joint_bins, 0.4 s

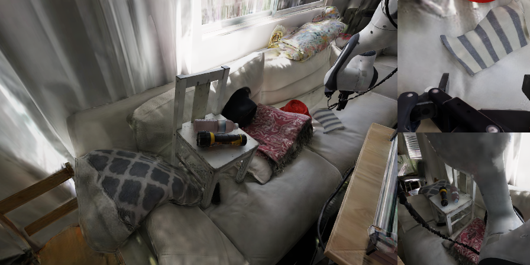R joints -44 64 -14 -101 22 180 94, 303 -592 244, 1 -33 -94, 26 -91 33, 84. Camera 253 614 892, 52 -54 -67, -74 -67 -4

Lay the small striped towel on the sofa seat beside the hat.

129 128 128 128 131 128 126 254
